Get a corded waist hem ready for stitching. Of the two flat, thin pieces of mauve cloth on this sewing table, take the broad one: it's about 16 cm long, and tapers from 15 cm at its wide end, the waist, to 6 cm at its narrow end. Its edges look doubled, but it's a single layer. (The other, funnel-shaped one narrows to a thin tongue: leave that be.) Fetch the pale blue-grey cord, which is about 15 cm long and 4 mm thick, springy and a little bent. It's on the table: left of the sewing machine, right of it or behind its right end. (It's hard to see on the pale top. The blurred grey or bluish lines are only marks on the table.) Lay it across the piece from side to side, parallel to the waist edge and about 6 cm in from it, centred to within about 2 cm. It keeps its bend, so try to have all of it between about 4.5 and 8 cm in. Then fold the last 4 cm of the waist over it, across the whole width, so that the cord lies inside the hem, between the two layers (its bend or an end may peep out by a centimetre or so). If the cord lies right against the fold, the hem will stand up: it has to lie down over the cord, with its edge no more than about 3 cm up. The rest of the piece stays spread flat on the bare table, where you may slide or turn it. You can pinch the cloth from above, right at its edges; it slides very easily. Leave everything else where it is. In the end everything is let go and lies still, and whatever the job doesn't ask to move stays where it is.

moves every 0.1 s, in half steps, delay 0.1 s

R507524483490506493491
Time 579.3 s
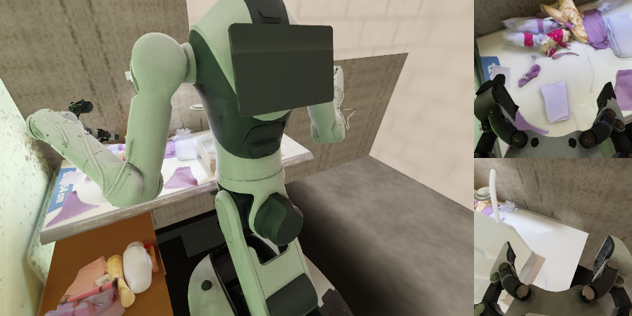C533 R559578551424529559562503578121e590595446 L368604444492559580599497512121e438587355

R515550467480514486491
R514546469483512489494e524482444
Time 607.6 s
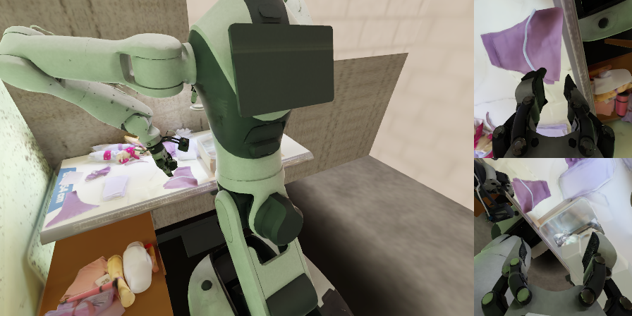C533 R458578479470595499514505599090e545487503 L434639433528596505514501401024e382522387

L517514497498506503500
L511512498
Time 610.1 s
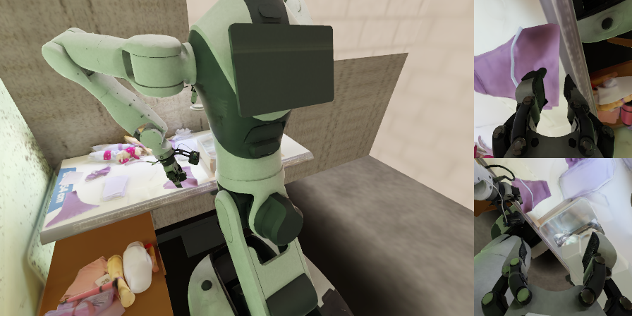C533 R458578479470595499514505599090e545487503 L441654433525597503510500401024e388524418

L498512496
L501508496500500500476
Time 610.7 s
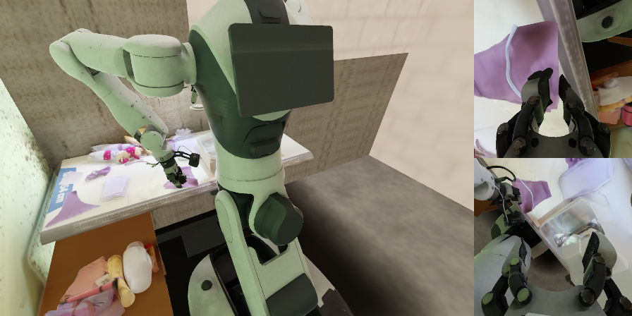C533 R458578479470595499514505599090e545487503 L441656432524597503510500400008e390524422

L500500500500500500493
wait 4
L498482506
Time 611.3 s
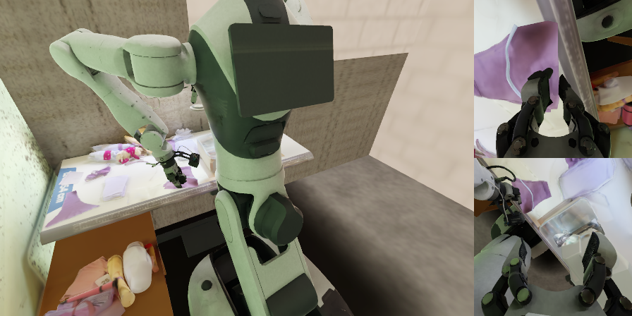C533 R458578479470595499514505599090e545487503 L441656432524597503510500400008e390524422

L498464513
L500458522
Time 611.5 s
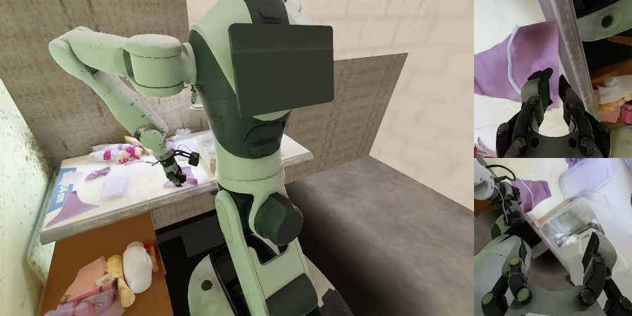C533 R458578479470595499514505599090e545487503 L441654433524597502509500400008e390522422

L498460525
L497468532e510466510
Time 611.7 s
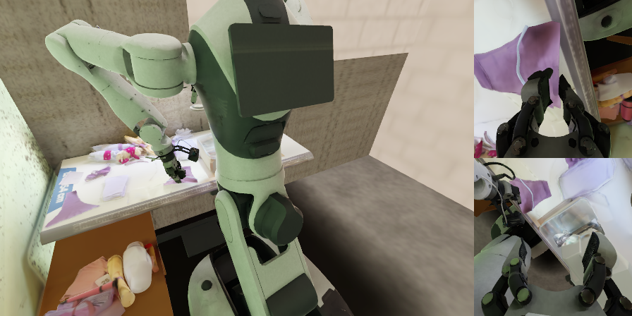C533 R458578479470595499514505599090e545487503 L440650435524597502510500400008e390518421

L498474542e513472516
L498490545
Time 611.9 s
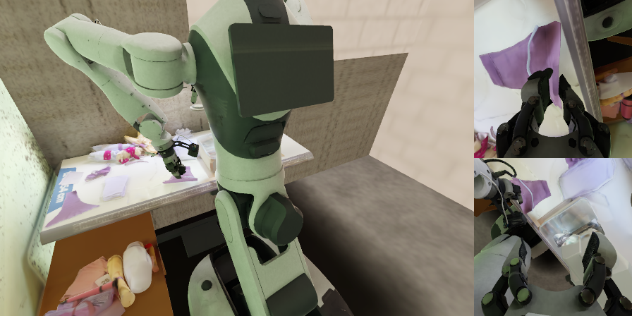C533 R458578479470595499514505599090e545487503 L440647438524597502510500401008e391515422

L498500549
L499516540
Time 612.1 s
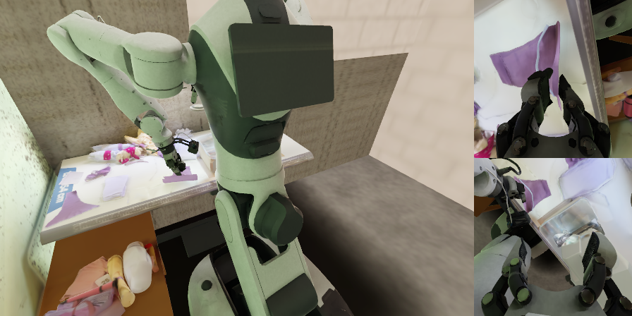C533 R458578479470595499514505599090e545487503 L439646442524597502510500400008e392514424

L500528532
L502534516
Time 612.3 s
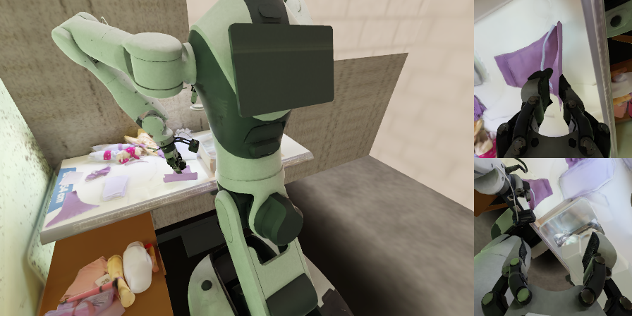C533 R458578479470595499514505599090e545487503 L439648447524597503510501400008e393516426

L504536505
L503522502498500499515e511514520
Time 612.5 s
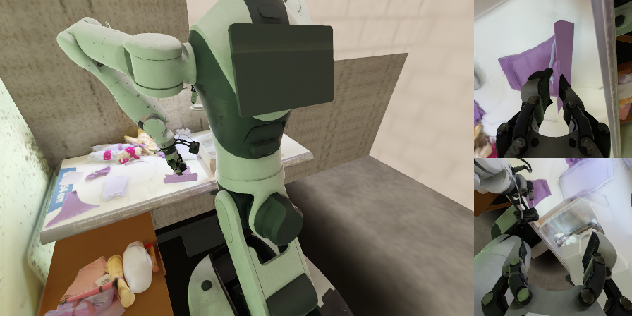C533 R458578479470595499514505599090e545487503 L439651448523597503510500401008e394518428

L503508502500500500515e510502514
L500500500500502500511
